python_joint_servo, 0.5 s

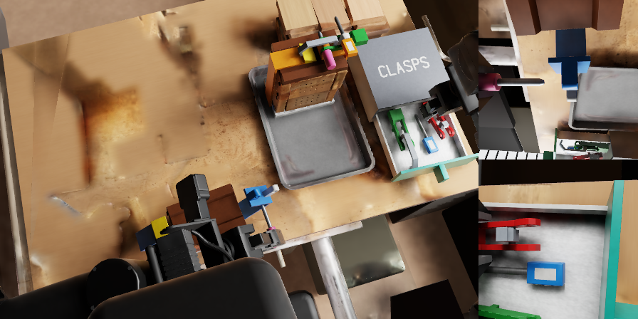R joints -87 -71 110 -74 86 -59 1, 392 -545 41, 11 -4 -99, -5 100 -4, 33. L joints -37 34 -81 -131 129 -1 56, 214 -127 120, 5 -71 -71, 4 -71 71, 16. Camera 118 -40 932, 30 -8 -95, -27 -96 0
right.servo_j([-1.520, -1.247, 1.918, -1.292, 1.500, -1.037, 0.021])
right.gripper.move(0.033)
left.servo_j([-0.638, 0.594, -1.414, -2.287, 2.252, -0.025, 0.971])
left.gripper.move(0.016)

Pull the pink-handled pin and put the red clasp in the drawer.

right.servo_j([-1.584, -1.296, 1.894, -1.353, 1.493, -1.121, 0.052])
right.gripper.move(0.032)
left.gripper.move(0.000)
